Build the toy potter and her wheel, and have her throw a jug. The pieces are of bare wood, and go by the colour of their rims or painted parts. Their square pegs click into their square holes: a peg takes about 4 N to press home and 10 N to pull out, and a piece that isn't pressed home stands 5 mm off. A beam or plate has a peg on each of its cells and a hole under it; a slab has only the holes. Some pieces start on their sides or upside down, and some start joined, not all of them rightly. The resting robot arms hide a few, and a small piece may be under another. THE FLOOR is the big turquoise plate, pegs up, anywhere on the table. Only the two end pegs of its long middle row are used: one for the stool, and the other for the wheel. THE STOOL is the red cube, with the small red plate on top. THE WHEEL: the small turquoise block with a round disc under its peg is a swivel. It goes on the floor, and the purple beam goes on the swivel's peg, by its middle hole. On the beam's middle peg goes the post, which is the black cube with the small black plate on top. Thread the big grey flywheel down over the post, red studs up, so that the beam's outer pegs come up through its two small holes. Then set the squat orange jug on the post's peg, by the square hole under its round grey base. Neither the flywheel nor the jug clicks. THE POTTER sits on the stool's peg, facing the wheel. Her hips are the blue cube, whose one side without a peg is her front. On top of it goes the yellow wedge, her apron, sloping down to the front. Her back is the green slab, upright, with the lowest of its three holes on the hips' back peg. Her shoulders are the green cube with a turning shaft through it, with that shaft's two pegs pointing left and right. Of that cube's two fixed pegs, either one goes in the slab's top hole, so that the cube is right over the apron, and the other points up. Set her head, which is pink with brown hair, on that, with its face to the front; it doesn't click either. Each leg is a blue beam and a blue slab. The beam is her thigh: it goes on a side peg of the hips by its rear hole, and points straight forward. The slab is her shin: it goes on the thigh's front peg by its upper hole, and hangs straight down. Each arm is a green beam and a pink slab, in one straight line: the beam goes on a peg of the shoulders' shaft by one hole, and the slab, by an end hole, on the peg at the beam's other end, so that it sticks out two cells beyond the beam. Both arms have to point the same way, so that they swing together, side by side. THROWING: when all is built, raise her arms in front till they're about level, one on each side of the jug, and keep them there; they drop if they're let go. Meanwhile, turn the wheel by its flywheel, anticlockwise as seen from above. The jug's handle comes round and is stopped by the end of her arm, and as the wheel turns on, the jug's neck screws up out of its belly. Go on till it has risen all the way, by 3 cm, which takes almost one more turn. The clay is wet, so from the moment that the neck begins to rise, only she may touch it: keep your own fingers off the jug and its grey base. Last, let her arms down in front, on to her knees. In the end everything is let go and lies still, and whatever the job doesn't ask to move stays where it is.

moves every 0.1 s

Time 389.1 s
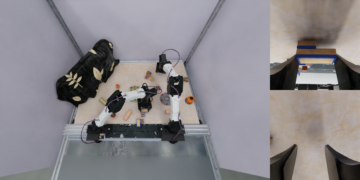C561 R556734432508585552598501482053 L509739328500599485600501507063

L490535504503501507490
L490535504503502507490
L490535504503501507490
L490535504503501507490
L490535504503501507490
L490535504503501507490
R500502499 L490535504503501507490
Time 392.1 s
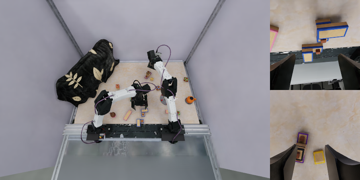C561 R535713433527573563589506454053 L497723329512599493599488502079

R464526502511523498500 L434469524524511485500
R478552498502516497500 L430468525527512487500
R496552500498511496500 L428469524529512490500
R505541501498508496500 L425471524530512494500
R510529503499506496500 L424472523532511498500
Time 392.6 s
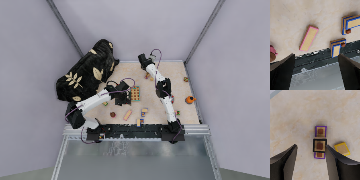C561 R523719433535569564582511444053 L468710334529594518596473489079

R511527503498505496500 L424474522532511502500
R511526502498504496500 L424474521533511506500
R510525502497503496500 L425474522533511509500
R510525502497503495500 L425475521532509513500
R509524501497503495500 L426475520531507516500
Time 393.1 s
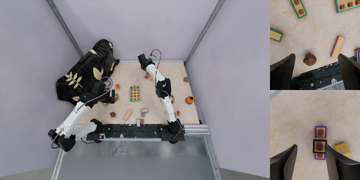C561 R523719433535568564582511443053 L442699340530581550595479477079

R509524501497503495500 L438480516525505516500
R510524502497503495500 L449485513520504515500
R510524502497503496500 L471494510511504511500
R510524502497503496500 L485499508506503507500
R509524502497503496500 L496503508503504504500
